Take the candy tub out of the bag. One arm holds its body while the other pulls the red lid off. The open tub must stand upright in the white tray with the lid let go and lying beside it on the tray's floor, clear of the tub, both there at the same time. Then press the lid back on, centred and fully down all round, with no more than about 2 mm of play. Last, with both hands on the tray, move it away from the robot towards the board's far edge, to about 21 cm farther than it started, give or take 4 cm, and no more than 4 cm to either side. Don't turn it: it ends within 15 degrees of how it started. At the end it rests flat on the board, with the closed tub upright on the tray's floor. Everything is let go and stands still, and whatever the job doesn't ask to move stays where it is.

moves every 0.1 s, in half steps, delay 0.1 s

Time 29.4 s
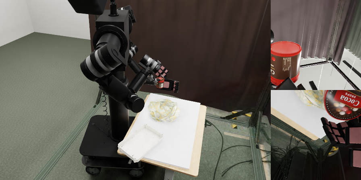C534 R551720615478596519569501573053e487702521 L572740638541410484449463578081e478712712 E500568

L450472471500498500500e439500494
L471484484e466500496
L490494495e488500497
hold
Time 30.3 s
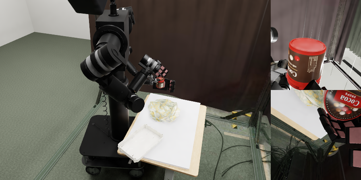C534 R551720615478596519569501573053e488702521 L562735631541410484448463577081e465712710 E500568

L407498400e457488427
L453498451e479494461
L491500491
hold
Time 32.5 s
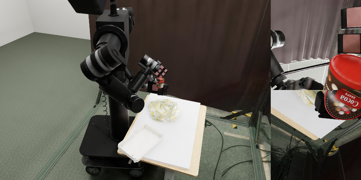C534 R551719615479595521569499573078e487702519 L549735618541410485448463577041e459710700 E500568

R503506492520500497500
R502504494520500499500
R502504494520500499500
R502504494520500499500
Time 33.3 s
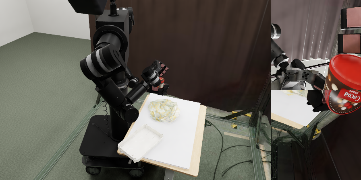C534 R552719613483585550567473569078e480708504 L549735618541410485447463577041e459710700 E500568

R500504496
hold
hold
R500502502500500500460
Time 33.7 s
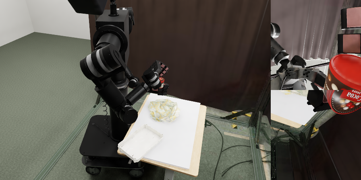C534 R552719613483584552567471568078e479709503 L549735618541410485447463577041e459710700 E500568

R500502504500500500460
R500502504
R500502504
hold
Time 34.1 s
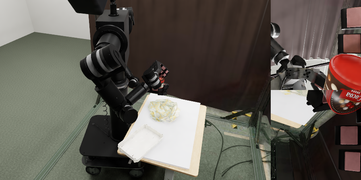C534 R552720613483584552567472568039e479709503 L549735618541410485447463577041e459710700 E500568

hold
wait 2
R500494502
R500488502
R502486502
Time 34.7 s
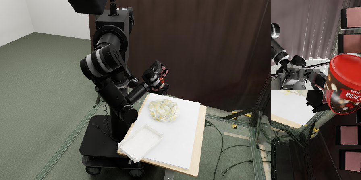C534 R552719613483584551567472568040e480708503 L549735618541410485447463577041e459710700 E500568

R502486502
R500486502
R500486502
R502484500
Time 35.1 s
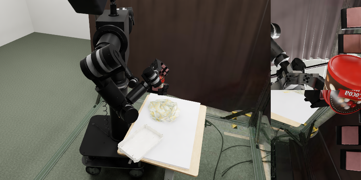C534 R552716614483584552567472568039e480708504 L549735618541410485447463577041e459710700 E500568

R500482500
R500476500
R500472502
R502484502
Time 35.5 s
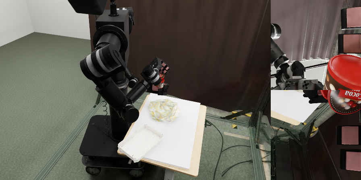C534 R552711614483584552567472568039e481708505 L549735618541410485447463577041e459710700 E500568

hold
hold
hold
R495500484e491506489
R478500445502502502500e471514458
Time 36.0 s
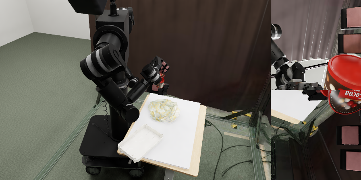C534 R552710613483584552567471568039e480708502 L549735618541410485447463576041e459710700 E500568

R458500405e447520423
R443502387e434518410
R440502397498500498500e437512416
R456502433e456506443
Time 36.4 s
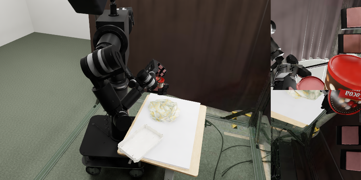C534 R543709595483583553567471568039e472711491 L549735618541410485447463576041e458710700 E500568

R482504473e483502477
R496502494
R500500500
hold
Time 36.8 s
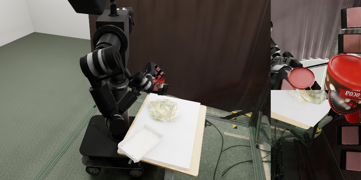C534 R539709588483584552568471568039e466711484 L549735618541410485447463577041e459710700 E500568

hold
R498504500e502500498
R496514500502498502500e496502494
R494526498e487502491
R490536497504498502500e479502487
R486544495506498502500e471502482
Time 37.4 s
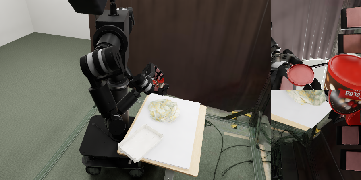C534 R538713588483583553567470568039e465711483 L549735618541410485447463577041e459710700 E500568

R483554489506500506500e464500478
R481562485508502505500e458500475
R481570479510506505500e454498469
R480576471511508507500e450496467
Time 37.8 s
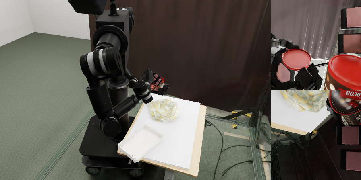C534 R535724586482579559568467566039e457711478 L549735618541410485447463577041e459710700 E500568

R480580463509512507500e450494467
R479584455506516506500e446490466
R478590445504520506500e446488466
R478594433503522508500e446486466
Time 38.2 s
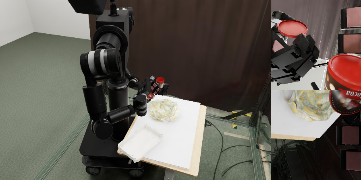C534 R531743576488574566577465554039e445709470 L549735618541410485447463577041e459710700 E500568

R475598423499524508500e448484465
R474598414495526508500e448480467
R470598408492526507500e450480469
R467594402488526505500e454478469
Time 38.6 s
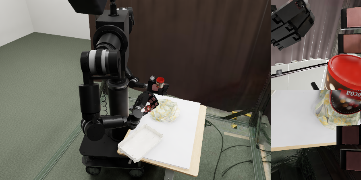C534 R527761560496575566586469541039e435705464 L549735618541410485447463577041e459710700 E500568

R463590400486526507500e458478471
R462582402486524507500e462478474
R462572408484520507500e466480478
R465560418484516505500e473482482
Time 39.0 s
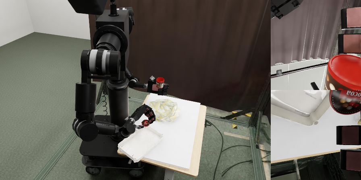C534 R520778539505582557593475527039e427701458 L549735618541410485447463577041e459710700 E500568

R469548432488512503500e479486485
R475536450492510503500e485490489
R484520471494506502500e491494493
R493508490e496498498
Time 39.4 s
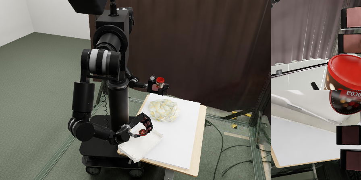C534 R514787527508586550595479521039e423698455 L549735618541410485447463577041e459710700 E500568

hold
hold
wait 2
R499512492e504504502
R498536470500502500500e513510507
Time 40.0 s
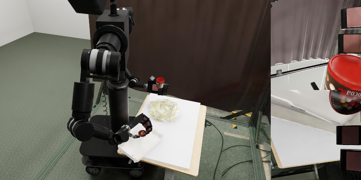C534 R514788525508587549596480521039e423698455 L549735618541410485447463577041e459710700 E500568

R498558446500504502500e521516513
R496564434500506502500e527518516
R494554438500508500500e525516514
R495534460500506500500e517512511
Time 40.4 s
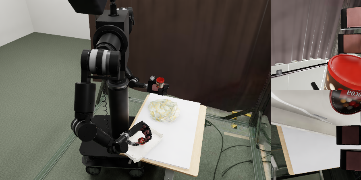C534 R512799514509587549596480518039e426700458 L549735618541410485447463577041e459710700 E500568

R499514486e508506505
R502504498
hold
hold
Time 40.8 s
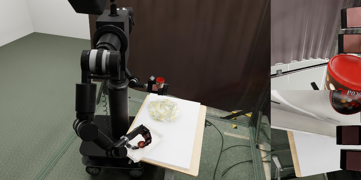C534 R512802511510587549597480516039e428702459 L549735618541410485447463577041e459710700 E500568

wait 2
R500500500500500500540
R500500500500500500540
R500500500500500500514
hold
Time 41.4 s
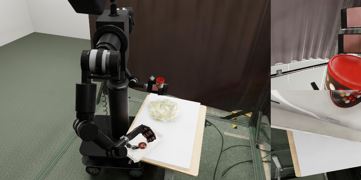C534 R512802511510587549597480516079e428702459 L549735618541410485447463577041e459710700 E500568

hold
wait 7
R500490500
R500478500
R498472498
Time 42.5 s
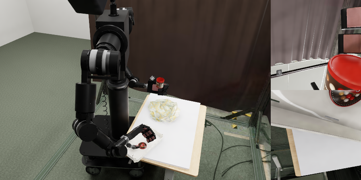C534 R512800511510587549597480516079e427701458 L549735618541410485447463577041e459710700 E500568

R498472498
R500472500
R500472500
R500486498
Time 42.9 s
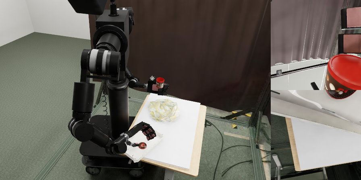C534 R512794511510587549597480516079e423698454 L549735618541410485447463577041e459710700 E500568

hold
hold
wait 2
R500498506e500502502
R505492522504496500500e502504504
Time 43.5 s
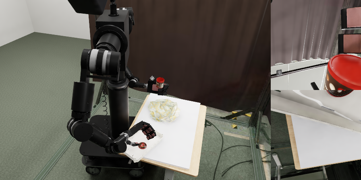C534 R512793511510587549597480516079e423697453 L549735618541410485447463577041e459710700 E500568

R511484541508492499500e509508507
R518474559510488499500e515510509
R521464575512484501500e519512511
R524456587512480501500e523516513
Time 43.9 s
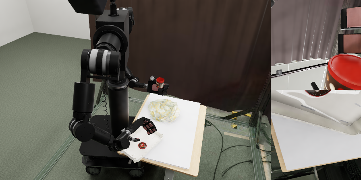C534 R515789521506583555595479522079e425699455 L549735618541410485447463577041e459710700 E500568

R524448595512478499500e527518514
R523440601512476499500e531518516
R519434603510474499500e533520518
R519430601508472499500e537520520
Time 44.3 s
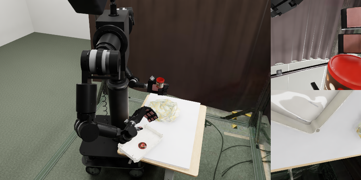C534 R519777542494578562591478536079e431702458 L549735618541410485448463577041e459710700 E500568

R516426597506472500500e541520521
R516422591504472498500e544520523
R514422583500474496500e546518523
R513422575498476496500e546516523
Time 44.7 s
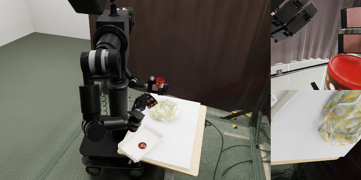C534 R521761562480576562581477553079e439706462 L549735618541410485448463577041e459710700 E500568

R512422567496478494500e548516525
R516422559492482495500e548514523
R515422551492486495500e548512523
R517422543491488493500e546510523
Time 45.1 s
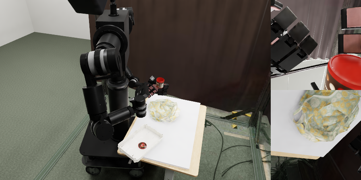C534 R524745576472579555572479566079e449709467 L549735618541410485448463577041e459710700 E500568

R514424535491492493500e546508523
R516424529491496491500e541506519
R516428523491498493500e541504519
R513432519493500492500e539504519
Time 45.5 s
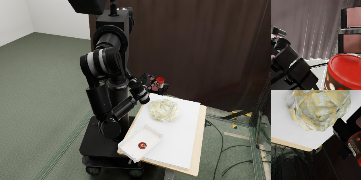C534 R527727583473584547568481571079e459710472 L549735618541410485448463577041e459710700 E500568

R511438515495500492500e533502516
R509444511498502494500e531502514
R509450509498504494500e525500512
R507460508e521500511
